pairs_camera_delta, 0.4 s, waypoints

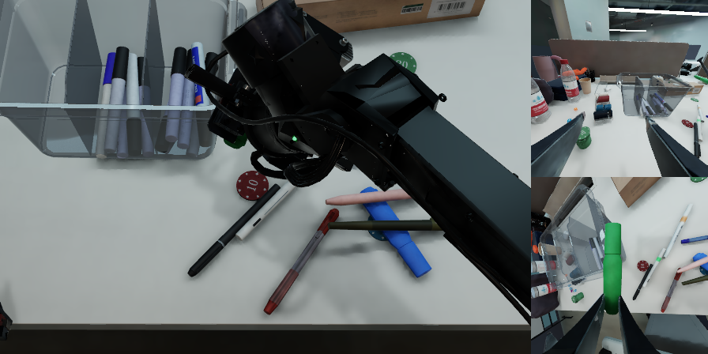R -21 -49 750, -35 -3 94, 83 47 32, 22. L -305 62 709, 3 -89 45, 100 3 0, 88. Camera 847, 2 -44 -90

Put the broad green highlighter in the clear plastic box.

R: position x=-55 y=-43 z=-3 rotation rx=+6.0 ry=-11.8 rz=-9.4 grip=-11 | L: position x=+0 y=+0 z=+0 rotation rx=+0.0 ry=-0.1 rz=+0.0
